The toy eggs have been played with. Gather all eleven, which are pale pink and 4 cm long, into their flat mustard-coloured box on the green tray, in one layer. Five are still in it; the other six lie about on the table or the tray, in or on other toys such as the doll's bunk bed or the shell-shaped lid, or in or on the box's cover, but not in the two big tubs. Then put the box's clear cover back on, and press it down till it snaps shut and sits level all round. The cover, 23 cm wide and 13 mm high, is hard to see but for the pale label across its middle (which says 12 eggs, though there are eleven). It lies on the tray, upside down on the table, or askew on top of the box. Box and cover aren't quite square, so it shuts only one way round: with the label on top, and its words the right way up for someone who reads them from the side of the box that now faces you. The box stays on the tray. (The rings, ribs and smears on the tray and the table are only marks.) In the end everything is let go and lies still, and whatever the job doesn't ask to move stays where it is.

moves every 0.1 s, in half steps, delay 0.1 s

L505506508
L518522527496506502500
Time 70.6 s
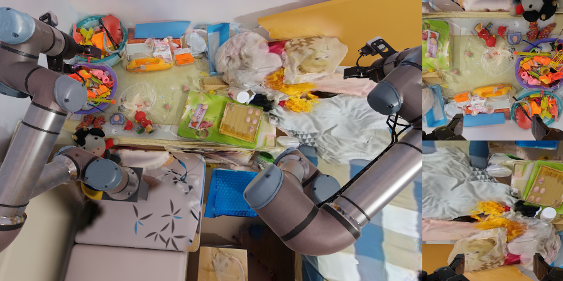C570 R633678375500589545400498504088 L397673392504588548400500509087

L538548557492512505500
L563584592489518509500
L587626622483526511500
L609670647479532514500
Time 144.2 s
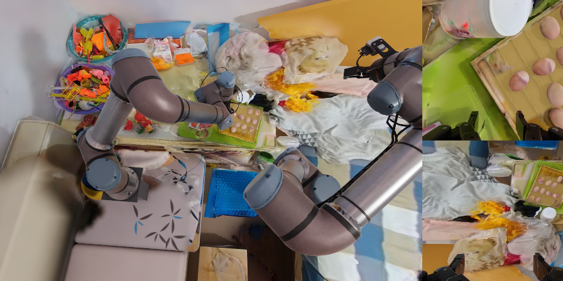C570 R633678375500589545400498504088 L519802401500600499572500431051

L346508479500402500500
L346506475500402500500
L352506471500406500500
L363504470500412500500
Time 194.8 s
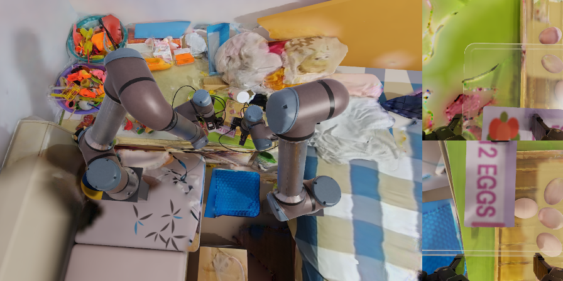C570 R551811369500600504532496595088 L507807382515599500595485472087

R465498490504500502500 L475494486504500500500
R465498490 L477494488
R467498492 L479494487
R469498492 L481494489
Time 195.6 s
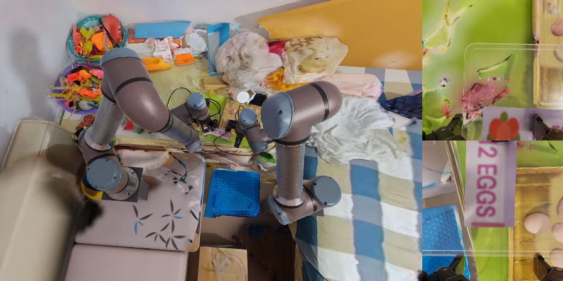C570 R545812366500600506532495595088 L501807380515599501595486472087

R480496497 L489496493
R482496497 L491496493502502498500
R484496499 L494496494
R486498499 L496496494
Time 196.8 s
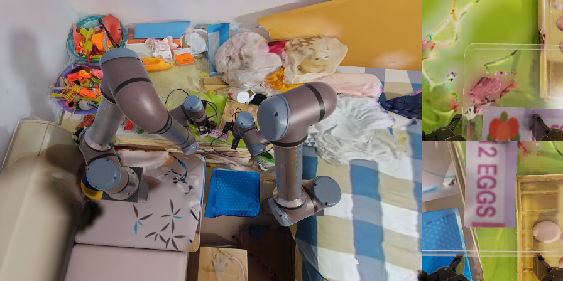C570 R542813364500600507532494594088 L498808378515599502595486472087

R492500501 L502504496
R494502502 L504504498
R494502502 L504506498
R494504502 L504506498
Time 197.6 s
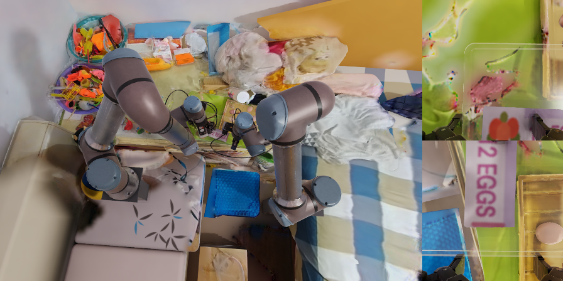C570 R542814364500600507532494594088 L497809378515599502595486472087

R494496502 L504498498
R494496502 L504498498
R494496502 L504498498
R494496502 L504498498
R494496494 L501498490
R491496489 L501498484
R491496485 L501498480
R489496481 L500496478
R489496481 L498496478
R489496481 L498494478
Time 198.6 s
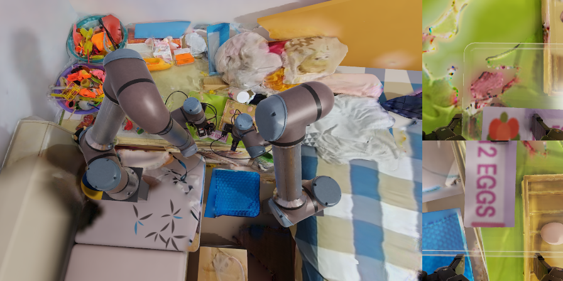C570 R541814362500600507532494594088 L497809376515599502595486472087

R489496483 L498494478
R491494487 L501494482
R491494487 L501496484
R493494488 L503496484
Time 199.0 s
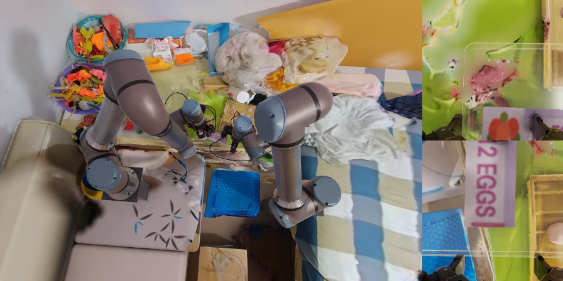C570 R540814360500600507532494594088 L496809374515599502595486472087

R491494489 L501496486
R491494489 L501496486
R491494491 L501494486
R493494490 L501494488
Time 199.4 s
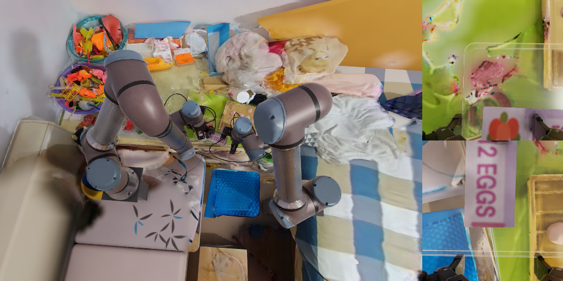C570 R540814358500600507532494594088 L495809372515599502595486472087

R493494492 L503494488
R493494492 L503496490
R494494494 L503496490
R494494494 L503496492
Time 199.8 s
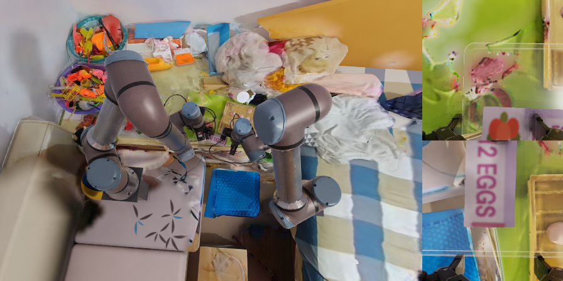C570 R540814357500600507532494594088 L495809371515599502595486472087

R494494494 L503496492
R494494494 L503494492
R494494494 L503494490
R494494494 L503494490
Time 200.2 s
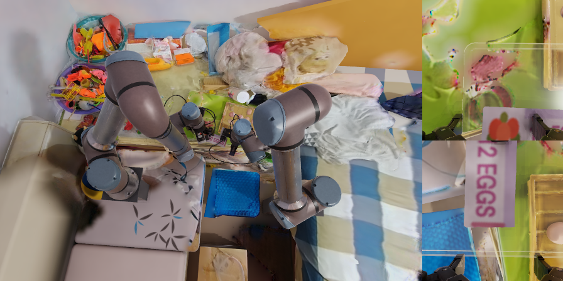C570 R539814356500600507532494594088 L495809370515599502595486472087

R494494494 L503494490
R494494494 L501496490
R492494495 L501496492
R494494496 L504496494
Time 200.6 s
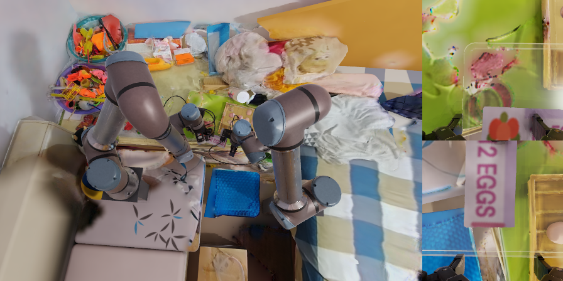C570 R539814355500600507532494594088 L495809369515599502595486472087

R494494498 L504496496
R494494500 L504496496
R494494500 L504496498
R496494502 L504494498
R496494502 L506494498
R496496502 L506494498
R496496502 L506496498
R496496502 L506496498
R496484502 L506484500
R496472504498498502500 L506474502498500498500
R507470510 L516472505
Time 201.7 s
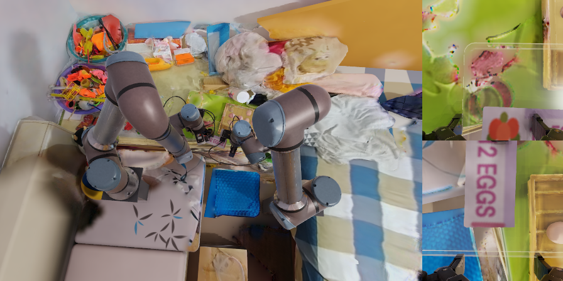C570 R539814355500600507532494594088 L494809368515599502595486472087

R517470513496500502500 L527474510
R527476518 L537478515496500498500
R533480520496500500500 L543482519
R536482522 L548486521494500498500
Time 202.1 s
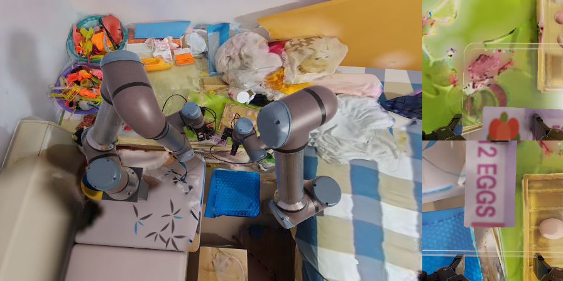C570 R541811356499600505532496595088 L497806370515599501595486472087

R538484521 L550486521
R540484521496500500500 L550488521496502496500
R531486518 L541490517
R531488518 L541494517496502496500
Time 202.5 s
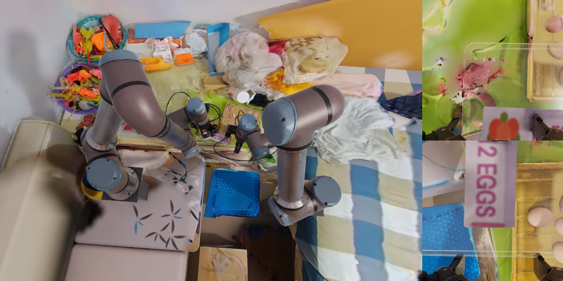C570 R547810359500600503532497595088 L502805372515599499595485472087

R531490520 L541496517
R533492520498500502500 L545496519
R536494522 L548498521496500498500
R538494523498500502500 L548498523
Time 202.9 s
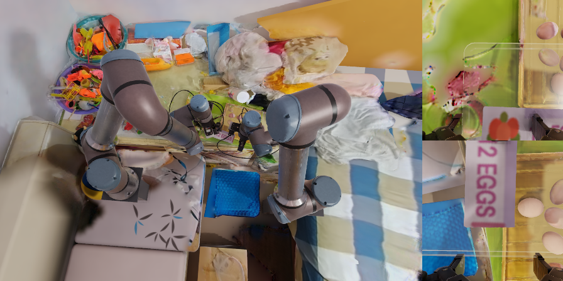C570 R551809361500600502532498595088 L507805375516599498595484472087

R538494523 L550498523
R538494523496500502500 L550498523496500498500
R536494522 L548498521
R536494524 L548498521
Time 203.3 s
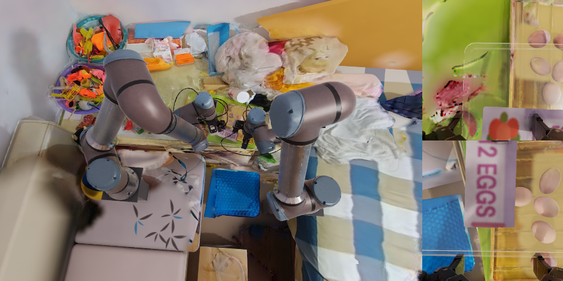C570 R556809363500600501533499595088 L512805377516599496595484473087

R536494526 L548498523496502498500
R536494526498500500500 L548498525
R536494528 L548498525
R536494528 L548498525
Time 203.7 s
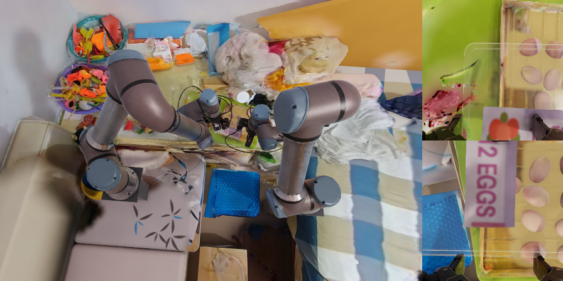C570 R561809366500600499533501594088 L517805380515599495595484472087

R538496529 L548498525
R538496529498500500500 L548498525498500498500
R536496528 L548498525
R534496530 L546498527
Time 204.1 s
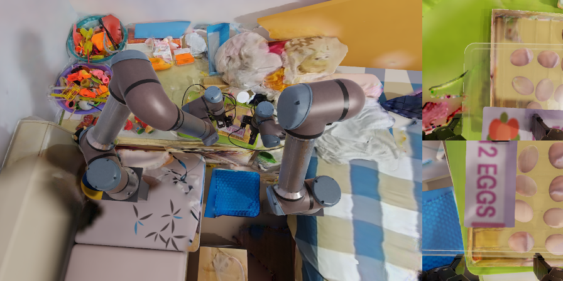C570 R566809369501600498533502594088 L522806383515599494595484472087

R532496530 L544498527
R530498532 L542498527
R526498530 L538498525
R524498528 L536498524
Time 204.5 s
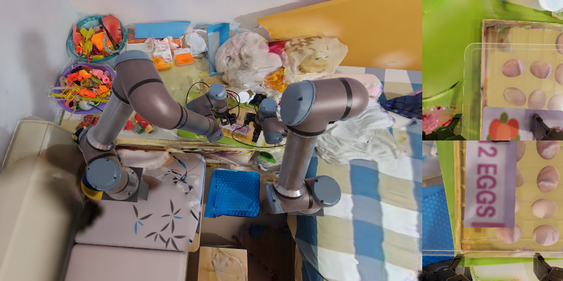C570 R570809372501600498533502594088 L526806387515599494595484473087

R522500527 L534498522
R520500525 L531498520
R518500521 L527498518
R513500519 L525498516
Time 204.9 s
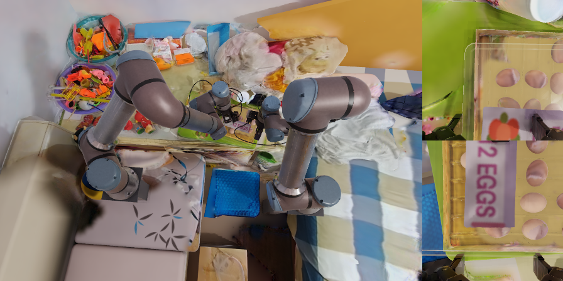C570 R573809375501600498533502594088 L529806390515599494595484473087

R513498517 L525498514
R511498517 L523498512
R509498515 L521498511
R507498514 L519498509
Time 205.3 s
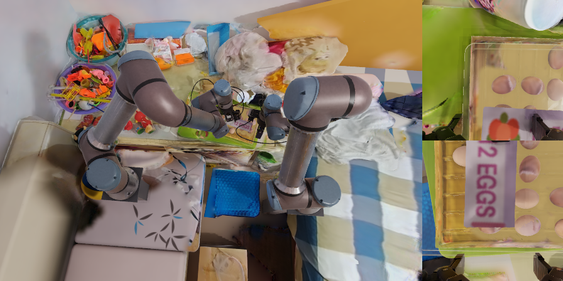C570 R575809377501600498533502594088 L531806391515599494595484473087

R505500512 L517498509
R503500512 L515500507
R501502512 L513500507
R501502512 L513500507
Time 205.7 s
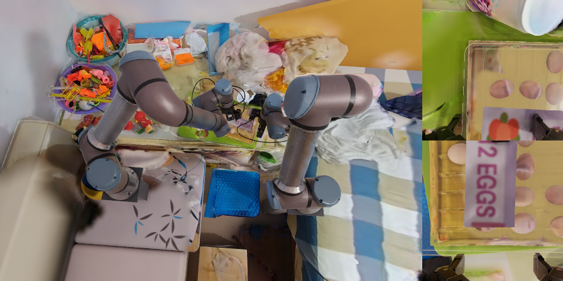C570 R576809378501600498533502594088 L532807393515599494595484473087

R499502510 L511500507
R499500510 L510500505
R499500510 L510500505
R499500510 L510500505
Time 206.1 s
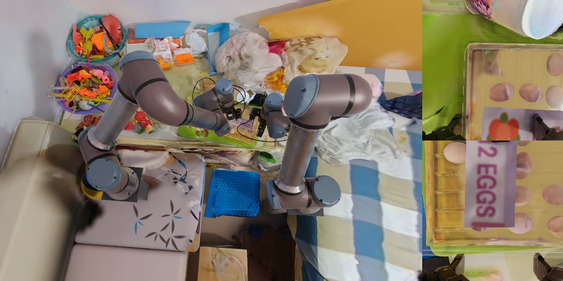C570 R577810379501600498533502594088 L532807394515599494595484473087

R499500510 L510500505
R499500508 L510500505
R499500508 L510498505
R499500508 L510498505
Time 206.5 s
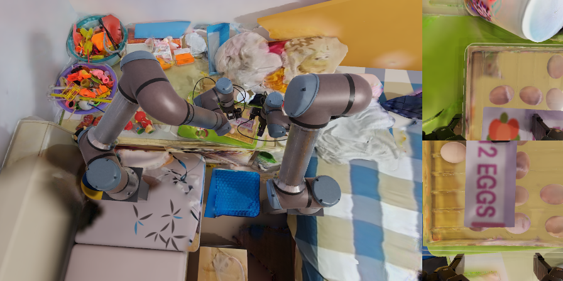C570 R577810380501600498533502594088 L533807395515599494595484473087

R499502508 L510498505
R499502510 L510500505
R499500508 L510498503
R498500506 L510498501
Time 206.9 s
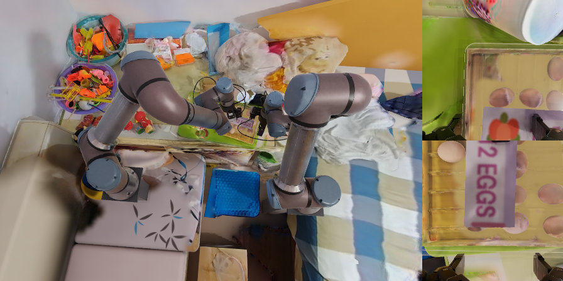C570 R578811381501600498533502594088 L533808396515599494595484473087

R496498504 L508498499
R496498502 L508498499
R496498502 L508496499
R496498502 L508496497
R496498502 L508496497
R496498502 L508496497
R496498502 L508496497
R496500502 L508500497498502498500
R496502502 L508502499
R496504502 L508504499
R496504502 L508504499
R496504502 L508504499
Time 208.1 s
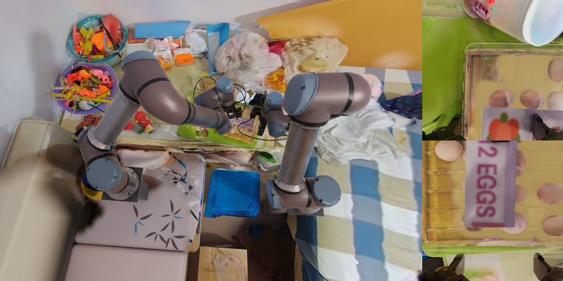C570 R578811381501600498533502594088 L533809396515599493595483472087

R496504502500502502500 L508504499500502496500
R496504502 L508504499
R496504502 L508504499
R496506502 L508506499
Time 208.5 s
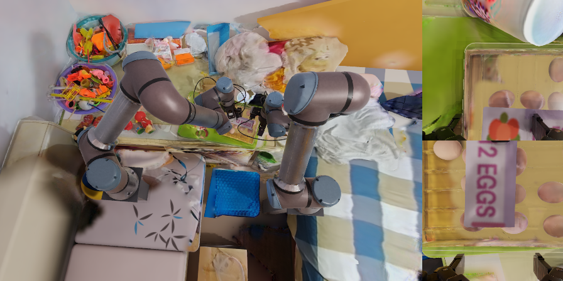C570 R578812381501600497534502594088 L534809396516598493594483472087

R494506502 L506506498
R494506502 L506506498
R494506502 L506506498
R494506502 L506506498
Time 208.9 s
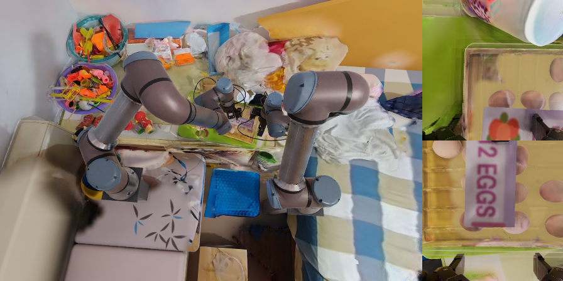C570 R578813381500600497534503594088 L534810396516598493594482472087

R496504502 L506506498
R496502502 L506504498
R496500502 L506502498
R496500502 L506498498
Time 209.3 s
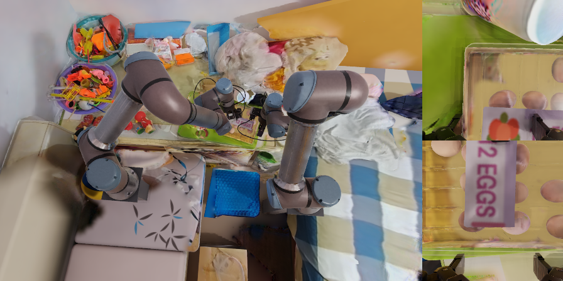C570 R578814381500600497534503594088 L534811396516598493594482472087

R496498502 L506498498
R496498502 L506498498
R496498502 L506498498
R496498502 L506498498
R496498502 L506498498
R496498502 L506500498
R496500502 L506502498
R496500502 L506502498
R496502502 L506504498
R496502502 L506504498
R496502502 L506506498
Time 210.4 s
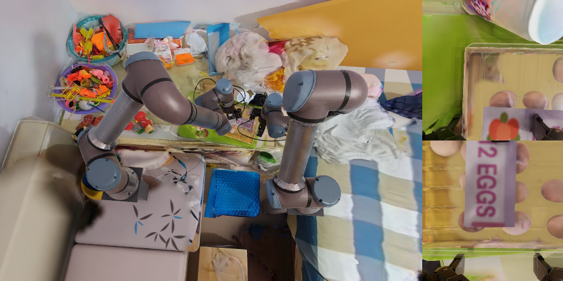C570 R578815381500600497534502594088 L534812396516598493594482472087

R496502502 L506506498
R494504502 L506508498
R494504502 L506508498
R494502502 L506508498
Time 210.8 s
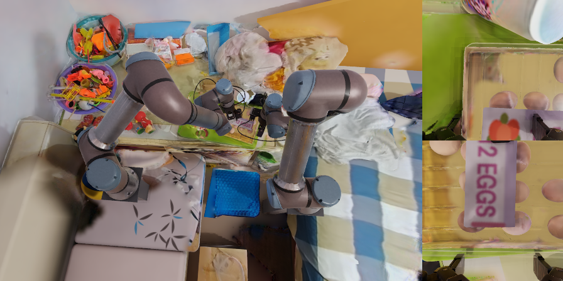C570 R578815381500600497534503594088 L534813396516598493594482472088

R494502502 L504506498
R494500502 L504504498
R496498502 L504504498
R496498502 L504502498
R494498502 L504502498
R494498502 L504502498
R494498502 L504502496
R494498502 L504502496
R494490502 L504492496
R494484502 L504482496
R494484502 L504482496
R494486502 L504482496
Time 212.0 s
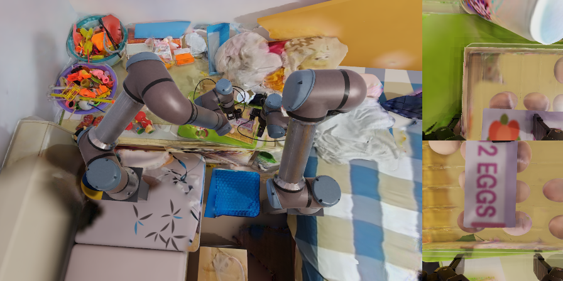C570 R578815381500600497534503594087 L534812396517598493594482472088

R494488504 L504486496
R494492504 L504490496
R496494504 L504492496
R496494504 L504494496
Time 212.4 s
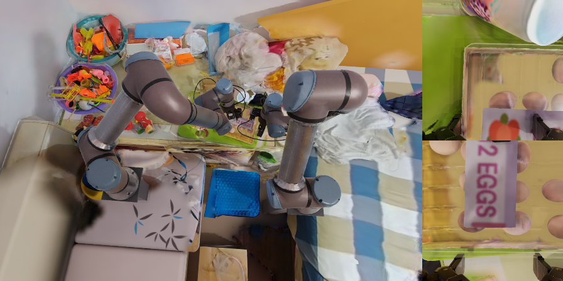C570 R578815381500600497534503594087 L534811396517598493594482472088

R496494504 L504494496
R494494502 L504496496
R494496502 L504498496
R494498502 L504502496
R502496502 L496502498
R508496499 L488500501
R512466497 L486472503
R514438497 L482442503
R526404492 L474406508
R531380488 L467382508
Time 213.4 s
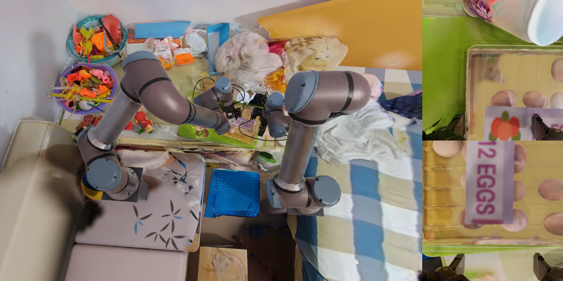C570 R579812381500600497534502594087 L533809396517598493594482472087

R539366485 L461366511
R543358483 L455358511
R535390485 L463390509
R523424488 L472424506
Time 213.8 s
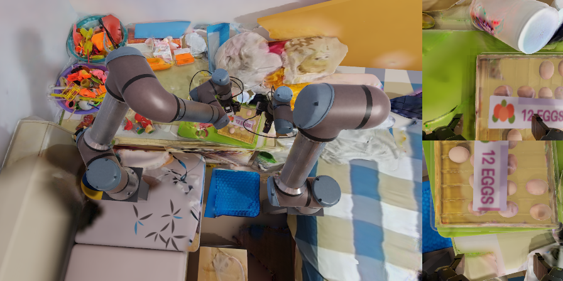C570 R584795380500600498534502594087 L528792398517598493594482472087

R513456491 L484456503
R508478495 L490478501
R504488496 L496490500
R502494498
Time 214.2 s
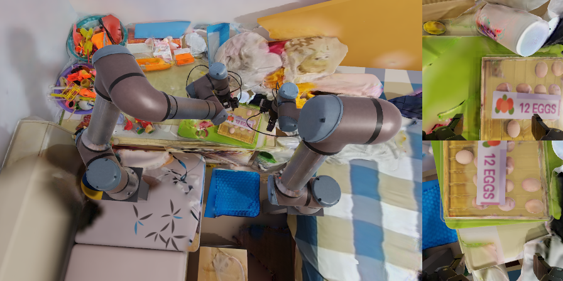C570 R585790379500600498534502594087 L526786398517598493594482472087

R502496498 L502506500
L502508500
L502508500
L502508500
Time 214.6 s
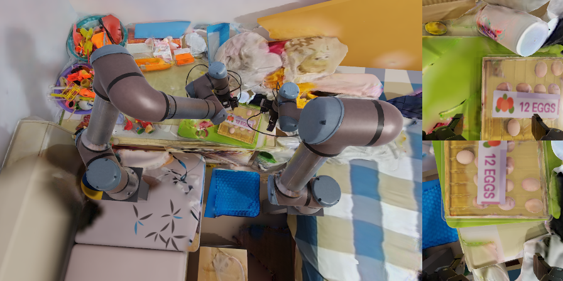C570 R586789378500600498534502594087 L526786398517598493594482472087

L502508500
L502506498
hold
hold
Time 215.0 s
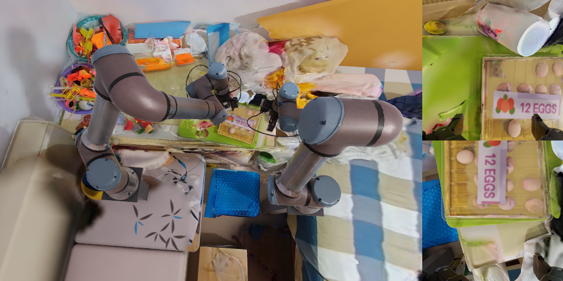C570 R586789378500600498534502594087 L526787398517598493594482472087

hold
hold
hold
hold
